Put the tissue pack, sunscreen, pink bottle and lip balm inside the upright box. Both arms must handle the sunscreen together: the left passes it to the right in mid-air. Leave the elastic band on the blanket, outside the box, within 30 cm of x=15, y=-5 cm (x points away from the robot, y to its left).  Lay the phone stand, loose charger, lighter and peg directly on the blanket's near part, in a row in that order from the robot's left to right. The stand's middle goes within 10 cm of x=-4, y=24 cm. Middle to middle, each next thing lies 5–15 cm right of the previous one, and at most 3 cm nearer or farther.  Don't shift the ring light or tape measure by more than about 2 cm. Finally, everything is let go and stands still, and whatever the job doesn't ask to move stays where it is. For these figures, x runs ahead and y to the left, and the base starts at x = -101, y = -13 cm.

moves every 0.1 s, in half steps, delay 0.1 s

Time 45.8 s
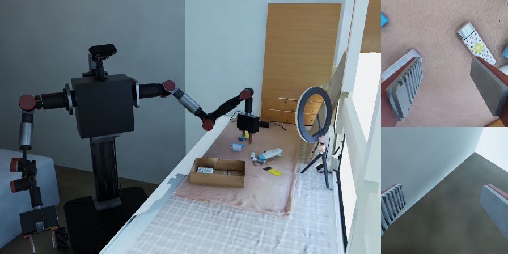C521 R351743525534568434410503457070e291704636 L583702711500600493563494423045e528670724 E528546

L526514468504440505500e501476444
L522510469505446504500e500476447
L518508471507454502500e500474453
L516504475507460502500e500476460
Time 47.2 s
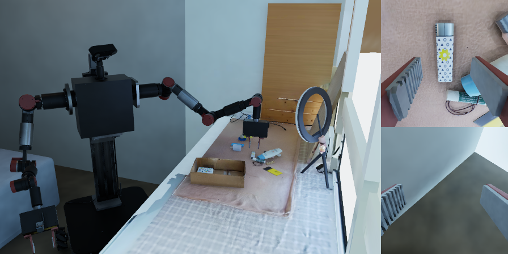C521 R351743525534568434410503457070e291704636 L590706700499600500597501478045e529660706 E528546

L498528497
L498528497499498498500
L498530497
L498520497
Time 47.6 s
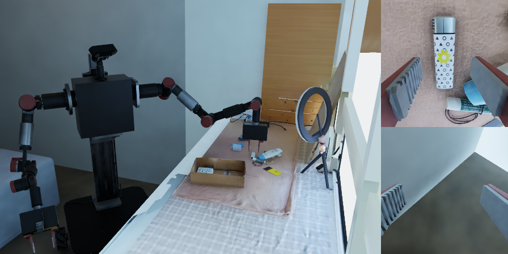C521 R351743525534568434410503457070e291704636 L590711699500600500598500478045e527663706 E528546

L499518498
L500526500
L498522501
L500514500
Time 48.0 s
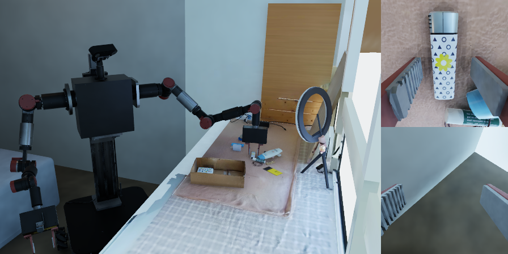C521 R351743525534568434410503457070e291704636 L590716699500600500598500478045e526666706 E528546

L500510500
L499506498500500500493
L500502500500500500493
L500500500500500500486
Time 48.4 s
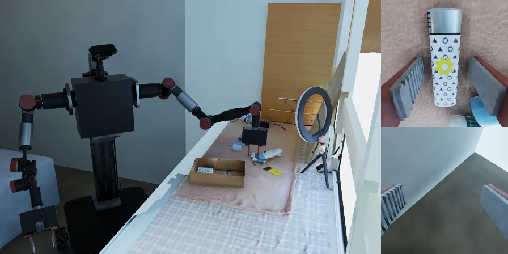C521 R351743525534568434410503457070e291704636 L590718699500600500598500478040e525666706 E528546

L500500500500500500486
L500500500500500500486
L500500500500500500486
L500500500500500500486
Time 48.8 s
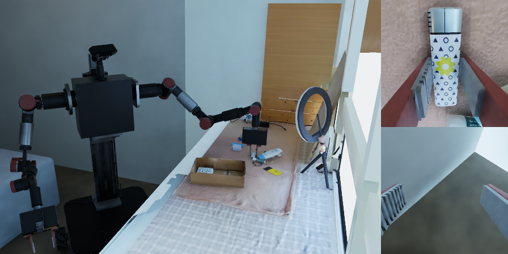C521 R351743525534568434410503457070e291704636 L590718699500600500598500478023e525666706 E528546

L500500500500500500487
L500500500500500500493
L500500500500500500493
L500482500500500500493
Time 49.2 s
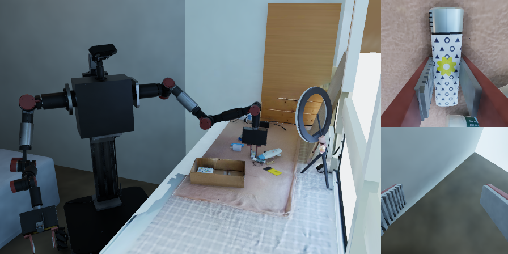C521 R351743525534568434410503457070e291704636 L590718699500600500598500478021e525666706 E528546

L500464500
L496434501499516498490
L492410503498532497490
L496444501498520497490
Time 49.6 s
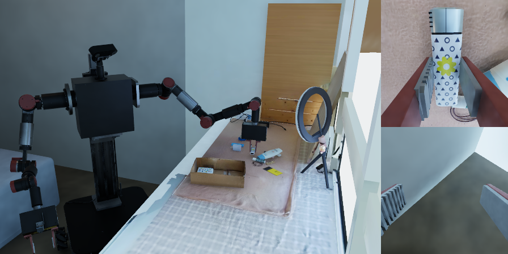C521 R351743525534568434410503457070e291704636 L589708699500600499595500470021e527664706 E528546

L500484500
hold
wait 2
L498502501500504500490e500502503
L496504501500514500490e499510508
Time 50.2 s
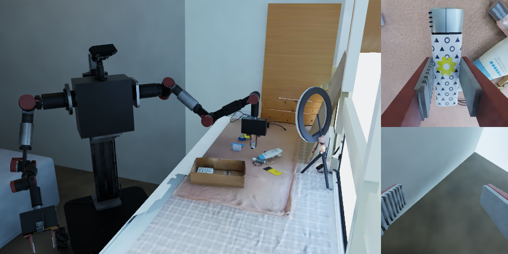C521 R351743525534568434410503457070e291704636 L589703699502600498593498464021e528662707 E528546

L490506500499528498490e496520518
L484508502499542496490e492532526
L475510504499554496490e488538534
L467512502501564494490e487542542
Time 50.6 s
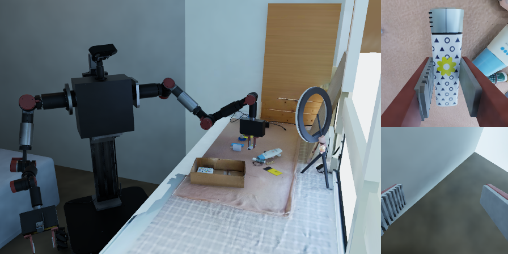C521 R351743525534568434410503457070e291704636 L586704699503600497581496442021e526667711 E528546

L458514501502572496490e486542548
L450516503503578498490e484540552
L441518504506582498490e482538553
L435520506507582500490e482534553
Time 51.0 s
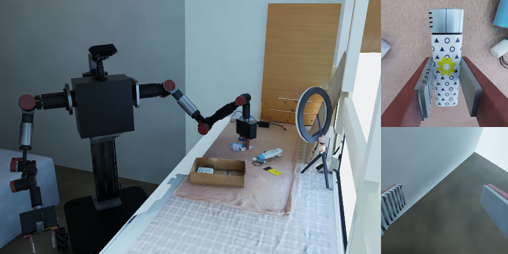C521 R351743525534568434410503457070e291704636 L579706699504600496545494411021e524674719 E528546

L434518509507578502490e483528550
L437518510507570502490e485522546
L443516510505560504490e487518540
L456512511505546504490e490512530
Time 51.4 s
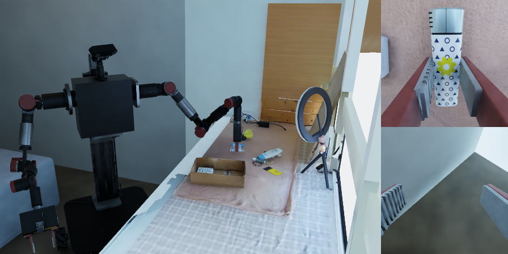C521 R351743525534567434410503457070e291704636 L565710701501600499484499401021e520681730 E528546

L473508508504526502490e496506518
L490504503501510502490e498502507
hold
hold
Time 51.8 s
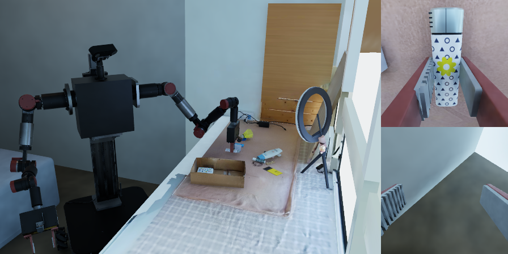C521 R351743525534568434410503457070e291704636 L560711702500600500468500405021e519683734 E528546

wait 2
L498512501
L500524500
L500530500
L498526501
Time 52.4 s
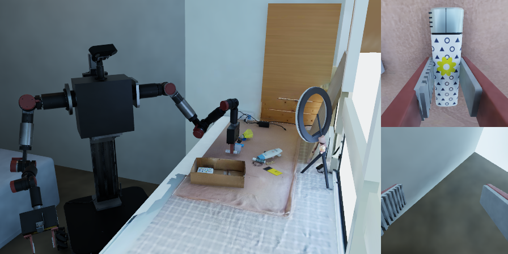C521 R351743525534567434410503457070e291704636 L560714702500600501467501406021e518683735 E528546

L498518501
L500510500
L500504500501500502518
L500502500501500502518
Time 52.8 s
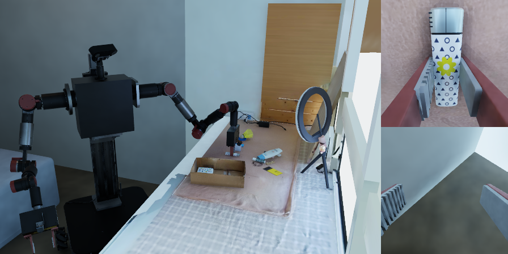C521 R351743525534567434410503457070e291704636 L560717702500600501467501405024e517685736 E528546

L500502500500500500511
hold
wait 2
L500482500
L500464500
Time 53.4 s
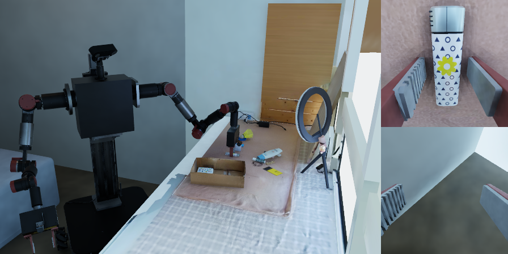C521 R351743525534567434410503457070e291704636 L560717702499600501467501405038e517684735 E528546

L518452481500488497500
L538448464501474494500
L546446458500472493500
L544446459501472494500
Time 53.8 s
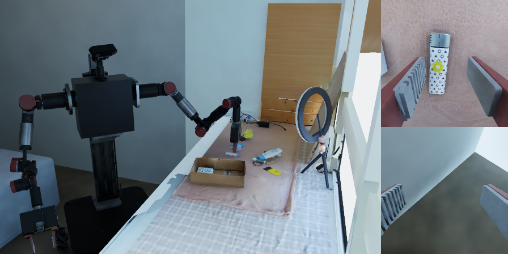C521 R351743525534568434410503457070e292704636 L565708698501600502479502402038e522678729 E528546

L544446459501470494500
L546446458500470493500
L526468475499484496500
L505490494
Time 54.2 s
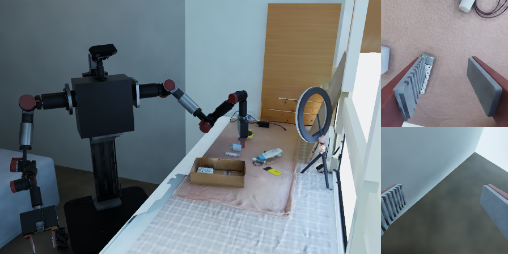C521 R351743525534568434410503457070e292704636 L573698690504600503499503400038e528669720 E528546

hold
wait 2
L508504494502496499500e501498494
L530516480502482493500e500494483
L556528465503468488500e500490470
